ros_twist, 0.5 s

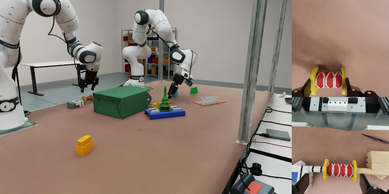R -48 6 89, -39 -1 -92, -1 100 0, 89. L 418 354 48, -37 -26 -89, 59 -81 -1, 60. Camera 1120 -907 397, -57 79 -24, 81 58 0

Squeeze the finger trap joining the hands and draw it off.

right_twist: {linear: {x: 0.001, y: 0.001, z: 0.000}, angular: {x: -0.01, y: 0.00, z: 0.00}}
right_gripper: {position: 0.089}
left_twist: {linear: {x: -0.003, y: 0.001, z: 0.001}, angular: {x: 0.01, y: 0.01, z: 0.00}}
left_gripper: {position: 0.020}
